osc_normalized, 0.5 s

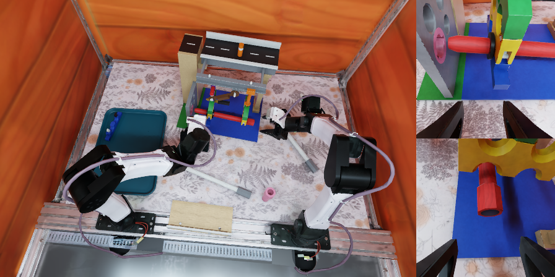R 396 -173 92, 26 79 -55, 96 -16 23, 56. L 337 74 115, 86 -14 -49, -14 -99 4, 36. Camera -135 19 940, 47 2 -88, 8 -100 2

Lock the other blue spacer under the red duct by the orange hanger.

[0.004, 0.001, 0.006, 0.002, 0.008, 0.000, -0.23, -0.104, 0.828, -0.132, 0.017, -0.013, -0.009, 0.30]
